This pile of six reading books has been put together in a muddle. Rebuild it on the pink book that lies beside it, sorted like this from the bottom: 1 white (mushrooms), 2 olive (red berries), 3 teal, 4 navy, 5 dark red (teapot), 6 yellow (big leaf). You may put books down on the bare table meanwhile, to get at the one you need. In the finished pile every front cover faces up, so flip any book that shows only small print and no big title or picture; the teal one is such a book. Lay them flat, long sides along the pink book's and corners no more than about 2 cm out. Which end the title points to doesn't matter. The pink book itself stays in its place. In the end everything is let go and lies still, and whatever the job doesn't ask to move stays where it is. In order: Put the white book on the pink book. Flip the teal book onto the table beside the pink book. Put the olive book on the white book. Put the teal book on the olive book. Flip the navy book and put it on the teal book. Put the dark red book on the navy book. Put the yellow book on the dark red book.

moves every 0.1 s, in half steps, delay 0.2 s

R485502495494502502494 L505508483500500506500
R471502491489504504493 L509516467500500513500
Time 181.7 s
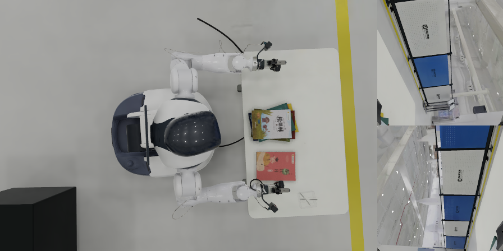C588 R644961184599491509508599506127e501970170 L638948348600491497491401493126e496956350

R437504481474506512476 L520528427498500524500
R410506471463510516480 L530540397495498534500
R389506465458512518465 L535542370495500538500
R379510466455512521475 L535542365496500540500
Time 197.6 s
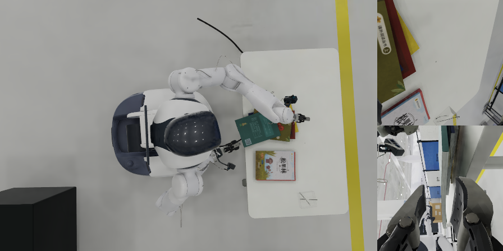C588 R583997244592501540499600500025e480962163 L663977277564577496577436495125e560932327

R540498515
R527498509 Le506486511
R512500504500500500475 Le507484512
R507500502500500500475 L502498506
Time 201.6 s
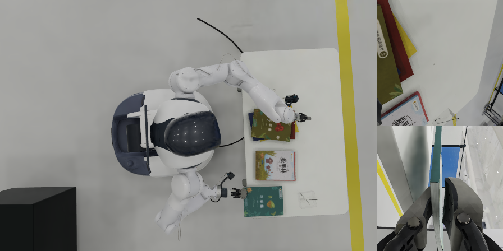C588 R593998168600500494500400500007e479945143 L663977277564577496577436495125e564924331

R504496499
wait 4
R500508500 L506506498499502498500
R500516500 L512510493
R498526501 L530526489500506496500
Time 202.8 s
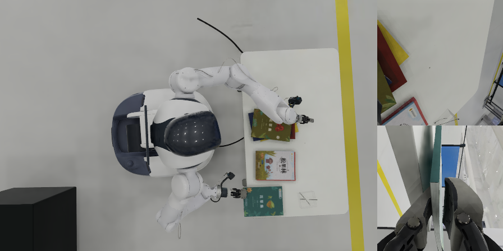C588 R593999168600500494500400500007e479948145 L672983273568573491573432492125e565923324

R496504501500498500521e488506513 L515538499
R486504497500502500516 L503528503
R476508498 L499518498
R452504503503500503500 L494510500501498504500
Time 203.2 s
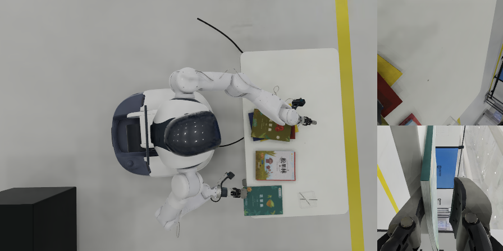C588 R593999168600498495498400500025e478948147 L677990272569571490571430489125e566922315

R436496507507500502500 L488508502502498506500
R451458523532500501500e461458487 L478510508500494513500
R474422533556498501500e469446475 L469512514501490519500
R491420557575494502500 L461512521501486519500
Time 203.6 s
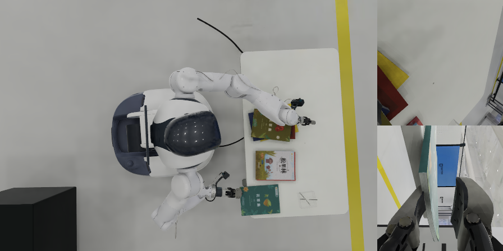C588 R583999170600501493500401490026e474944145 L675992273566575492574433490125e566923315

R493448573584492507500 L453512524500484517500
R495464589589488510500e500482489 L444510527500480511500
R495470591591488511500e480496510 L437506526500478504500
R495468583594492512500 L430506518496480501500
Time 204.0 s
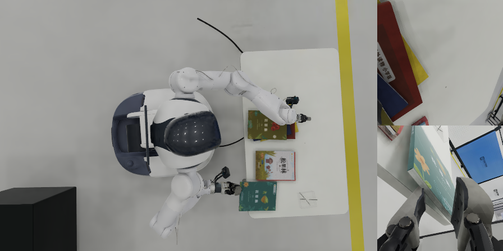C588 R583989183600507500506424436027e473937141 L666993280558581502581442500125e564926321

R497468584593490510500 L430504513496480501500e459554539
R497474584592492513500e465520539 L432504512498480501500e461550527
R496480582592494517500e462526546 L434504512496480501500
R496492581592500523500 L452504509498486501500
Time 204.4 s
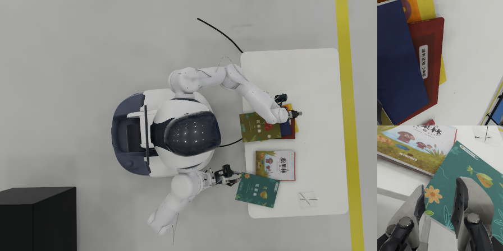C588 R582984201598513514516482403027e468938145 L653993284557581511580442513125e558933329

R494504581590500529500 L470504505498492501500
R492512586589500533500 L485494501
R492514586590500535500 L496486500
R492514588590500535500 L515464499
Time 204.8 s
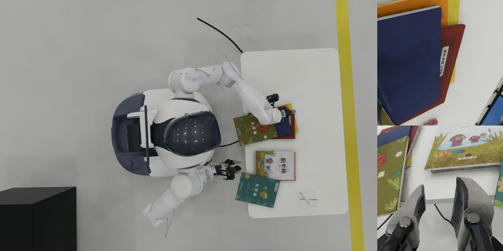C588 R581984217595520525512548413027e463944155 L646993286556582514579442519125e555937332

R492514586588500536500 L527448498499502498500
R492516582583500535500 L544440497500504496500
R491516580582500531500 L552446496500506496500
R494514560560500523500 L541462495
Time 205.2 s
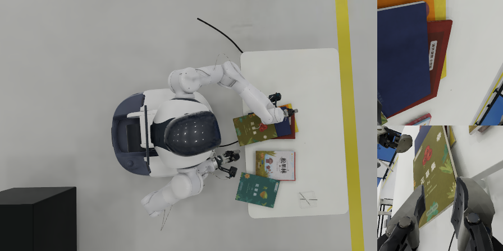C588 R579987235589524539493592460027e460950165 L651986286557581513579442518125e557935331

R496512540538500516500 L527474498499502498500
R498506518518500508500 L511490496
R496504508 L504494499
R497502503
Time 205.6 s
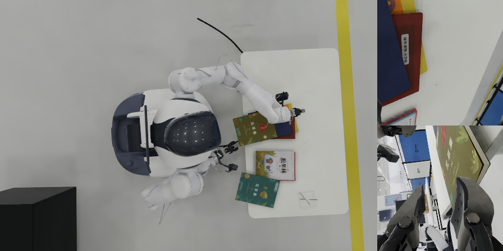C588 R579988243586521546482598490027e460954172 L657980286558580512579441516125e560931330

R497502503
R497502503
R499502503
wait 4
R496510501502500495500
R494518502505502490500
R487542505508504482500
R483558506512504474500
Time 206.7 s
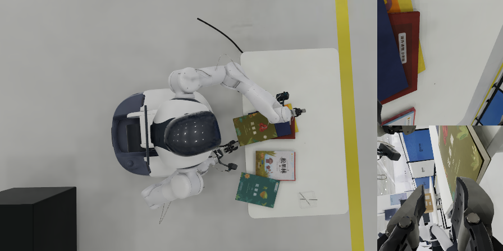C588 R578990244587517546485599493027e461955173 L657980286558580512579441516125e560931330

R499558513508502482500
R521542518505502490500
R542512521502502495500
R547504523
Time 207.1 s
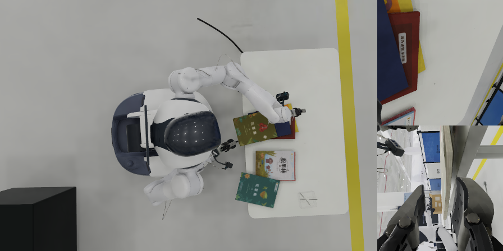C588 R578998247589501545499600500027e464959178 L657980286558580512579441516125e560931330

R539496518
R525498510
R512500504499500498474
R505500502499500498474
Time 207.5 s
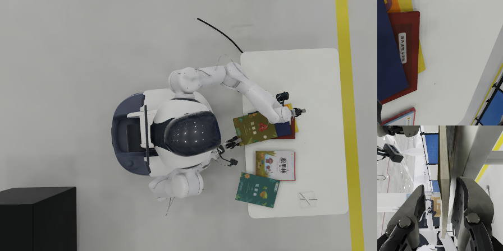C588 R585999250590501545499600500027e469963182 L657980286558580512579441516125e560931330

R503500501500500500486
R503498501500500500495
R503486501500500500495
R504476500500500500495
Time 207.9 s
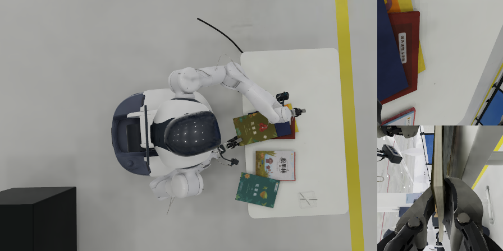C588 R586999250590501545499600500007e470964182 L657980286558580512579441516125e560931330

R520468467501506497495
R536466431501512497495
R551472396500518500495
R555476384498520501495
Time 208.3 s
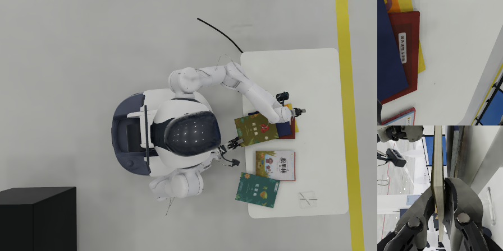C588 R589995245591501541498600501007e469963180 L657980286558580512579441516125e560931330

R555480384498518501495
R553480391498516501495
R553482395497516503495
R553482395497514503495
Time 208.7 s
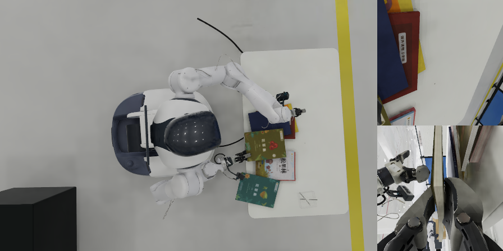C588 R600993222596504529495600501007e471963175 L657980286558580512579441516125e560931330

R548482405498512505495
R545484413498510505495
R532484441499506503495
R521486458
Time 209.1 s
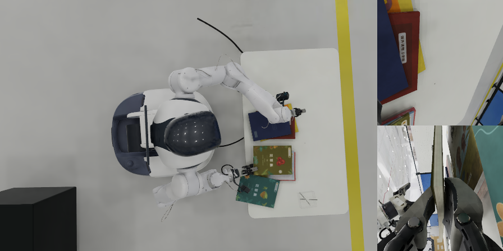C588 R609992204597510521489599501007e473963171 L657980286558580512579441516125e560931330

R510492481
R507492489
R503494497
R503494497
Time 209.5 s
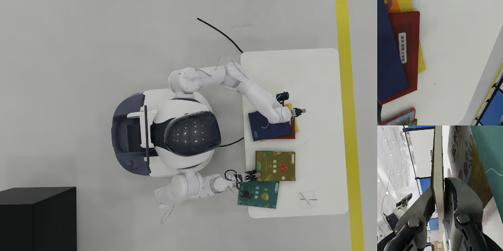C588 R611991199597511520489599501007e475963169 L657980286558580512579441516125e560931330

R503494497
R503494497
R501496497
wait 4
R487500505499502498495
R473500508501502497495
R439504519502502495495
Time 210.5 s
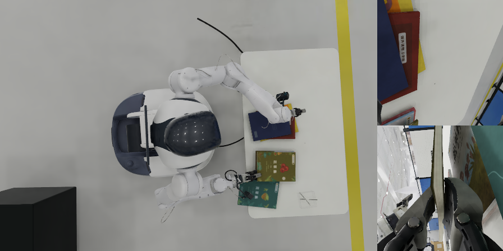C588 R611990199598509519491600500007e473962169 L657980286558580512579441516125e560931330

R415508523503502490495
R402514528504500492495
R401514526504502492495
R425510522504502494495
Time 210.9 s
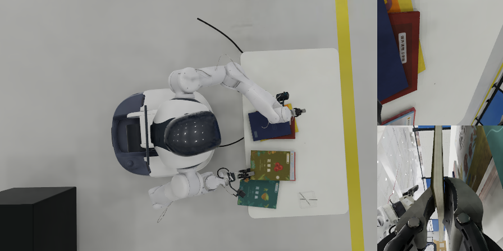C588 R597989202598502518498600501007e465958171 L657980286558580512579441516125e560931330

R451512516
R477508506
R491506503
hold
